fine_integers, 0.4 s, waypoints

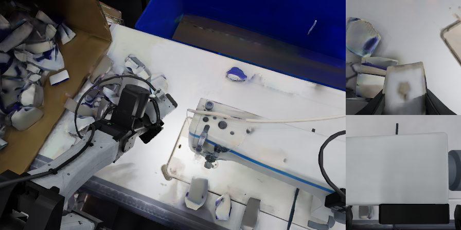R 273 -275 309, 47 0 -89, 1 -100 0, 98. L 353 201 76, 64 -10 -77, -44 -86 -25, 35. Camera 46 27 812, 40 15 -90, 36 -93 0
27284,-27460,30897,-30487,-158,-7524,9799,35340,20072,7604,-27620,7961,-10380,3528

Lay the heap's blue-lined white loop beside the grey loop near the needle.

27273,-27456,30915,-30484,-158,-7531,9820,24590,17093,8315,-27495,5007,-10306,3152
